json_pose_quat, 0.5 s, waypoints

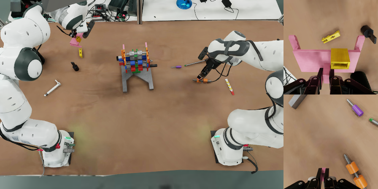R 392 -381 127, -19 36 -91, 78 -51 -37, 10. L 671 448 217, 14 40 -91, -95 31 -1, 13. Camera -177 3 1172, 39 0 -92, -1 -100 0
{"right": {"position": [0.392, -0.381, 0.127], "rotation": [0.210, -0.870, -0.446, 0.003], "gripper": 0.010}, "left": {"position": [0.671, 0.448, 0.217], "rotation": [0.177, -0.574, 0.790, 0.124], "gripper": 0.013}}

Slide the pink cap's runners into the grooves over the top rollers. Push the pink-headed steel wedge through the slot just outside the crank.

{"right": {"position": [0.432, -0.219, 0.221], "rotation": [0.368, -0.740, -0.541, -0.155], "gripper": 0.000}, "left": {"position": [0.643, 0.271, 0.318], "rotation": [0.195, -0.375, 0.903, 0.075], "gripper": 0.000}}
